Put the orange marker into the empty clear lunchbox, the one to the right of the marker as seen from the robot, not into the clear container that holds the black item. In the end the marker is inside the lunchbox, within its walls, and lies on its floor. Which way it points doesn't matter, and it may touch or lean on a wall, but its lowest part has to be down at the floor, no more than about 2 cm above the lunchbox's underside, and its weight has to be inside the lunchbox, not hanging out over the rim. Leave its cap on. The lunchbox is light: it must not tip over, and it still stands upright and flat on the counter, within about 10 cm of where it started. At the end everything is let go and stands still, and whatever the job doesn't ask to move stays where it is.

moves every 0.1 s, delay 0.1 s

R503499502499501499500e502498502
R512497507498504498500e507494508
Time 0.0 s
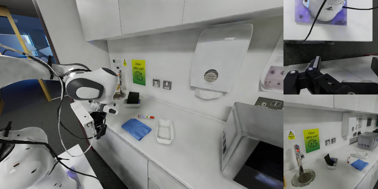C525 R431599347460591496430472566086e366512281

R527493515496510495500e516487517
R545490526493515492500e527480530
R562487538491520490500e539474544
R576487549489524488500e552470557
R587491560488527487500e563470569
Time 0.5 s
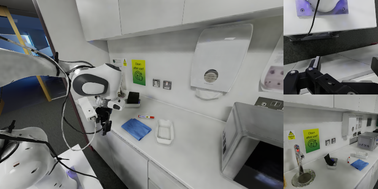C525 R444596355468595498442482579086e372508288

R595497571488530487500e571475578
R598504581489531487500e578482585
R598512589490531487500e581492589
R595521595492531488500e581502590
R589528597495530488500e578513588
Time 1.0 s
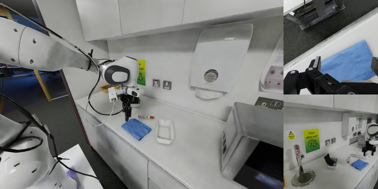C525 R476596381486599497475500597086e393503312

R582534595497529489500e573522582
R573537588499527491500e566529574
R564536579501524492500e558532564
R553533569502520494500e548532554
R540526557502516495500e537529542
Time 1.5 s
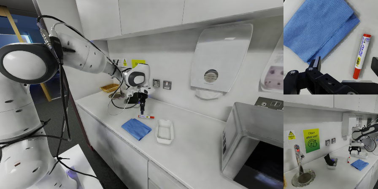C525 R499610411497600498507502600086e414509335

R528516542502512497500e525522529
R518506527502507498500e515513517
R511499516502504498500
R506495510502503499500
R503494508
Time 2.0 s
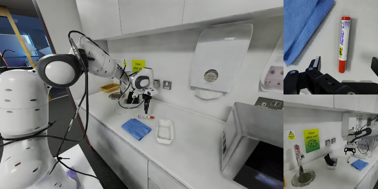C525 R506616420499600499516501599086e421514344

R502495507
R502496506
R501497505
R501497505
R501497505
R501497505
R501497505
R501498505
R500498504
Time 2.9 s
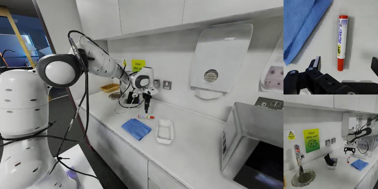C525 R506615420500600499517501599086e422515344

R500500503
R500500503
R500501502
R500501502
R500501502
R500501502
R500501502
R500500502
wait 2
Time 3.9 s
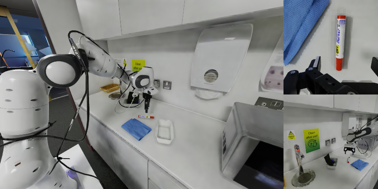C525 R507615421500600500517500598086e422515344

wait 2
R496512499500499500486
R493524497500499500486
R493536497500499500474
R493543496500500500483
R494539496500500499472
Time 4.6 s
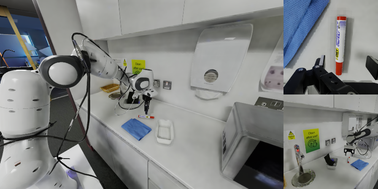C525 R506622421499600500517500599066e423516346

R496533496500500499479
R496523496500500499487
R496515497
R496508497500500500460
R496504497500500500460
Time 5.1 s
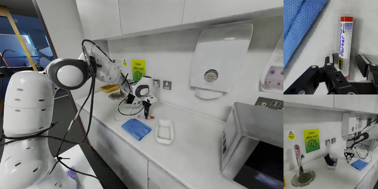C525 R505632421499600499517501599042e425518348

R497502497500500499460
R497501498500500499468
R497501497500500499477
R496501497500499500482
R497493496500497500482
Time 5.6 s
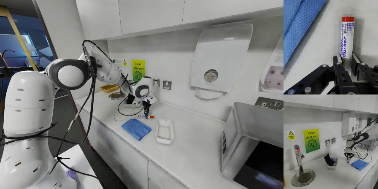C525 R505632421499600500517500598019e425518348

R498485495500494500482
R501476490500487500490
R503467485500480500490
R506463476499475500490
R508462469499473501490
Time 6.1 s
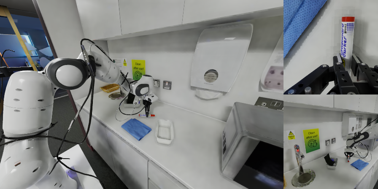C525 R507627421501600501504499600019e424517346

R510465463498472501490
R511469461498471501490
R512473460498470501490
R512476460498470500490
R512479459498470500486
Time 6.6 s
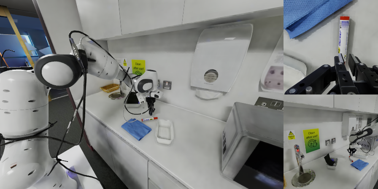C525 R514617411500600502472498596008e423514341

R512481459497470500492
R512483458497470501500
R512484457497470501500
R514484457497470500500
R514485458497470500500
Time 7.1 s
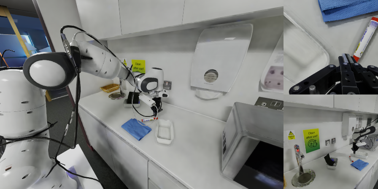C525 R521613399500600502441498581001e424513337

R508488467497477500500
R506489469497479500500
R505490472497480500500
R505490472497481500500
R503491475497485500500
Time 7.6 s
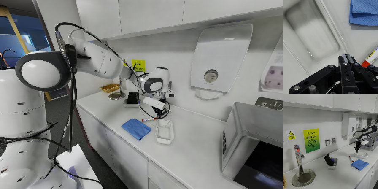C525 R526611391500600503424499565001e425512334

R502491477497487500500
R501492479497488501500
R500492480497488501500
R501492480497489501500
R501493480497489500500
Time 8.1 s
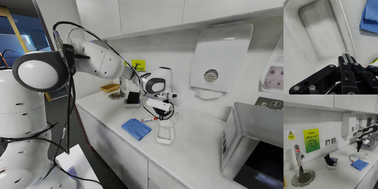C525 R529610386500600503417499555001e426512333

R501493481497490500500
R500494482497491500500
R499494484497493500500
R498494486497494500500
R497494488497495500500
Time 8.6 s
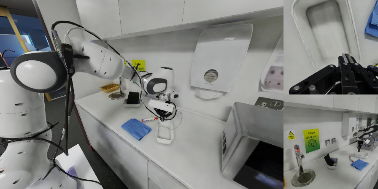C525 R530610384500600503413499550001e426512332

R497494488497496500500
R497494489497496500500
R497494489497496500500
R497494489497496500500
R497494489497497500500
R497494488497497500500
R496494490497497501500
